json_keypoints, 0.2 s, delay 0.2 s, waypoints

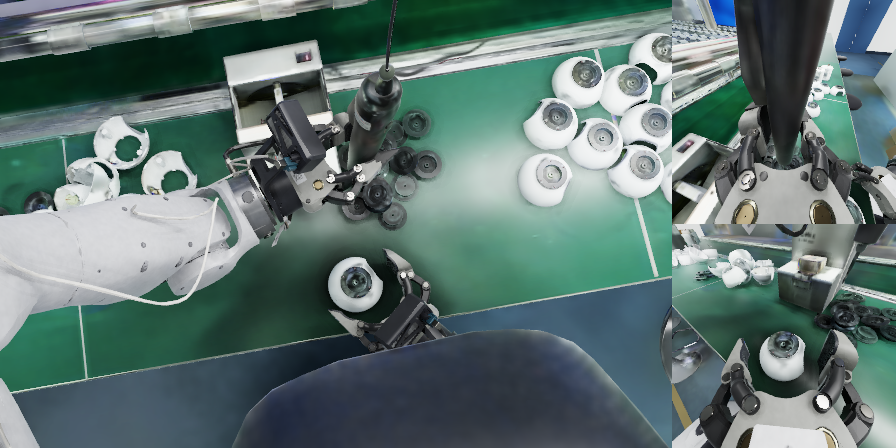R 280 -22 41, 78 62 -11, 62 -78 0, 100. L 420 -69 193, 33 -95 0, -94 -33 4, 33. Camera 199 20 921, 18 -3 -98, -17 -98 0
{"right": {"points": [186.3, -96.7, 53.1, 242.4, 24.4, 40.5, 317.0, -69.3, 40.6]}, "left": {"points": [380.4, 44.5, 192.8, 394.6, -77.6, 194.3, 444.4, -60.4, 192.4]}}

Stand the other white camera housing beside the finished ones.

{"right": {"points": [192.0, -93.2, 44.5, 263.6, 8.0, 31.8, 306.1, -44.5, 31.9]}, "left": {"points": [380.6, 44.4, 193.2, 401.9, -75.2, 194.6, 437.9, -62.7, 193.3]}}
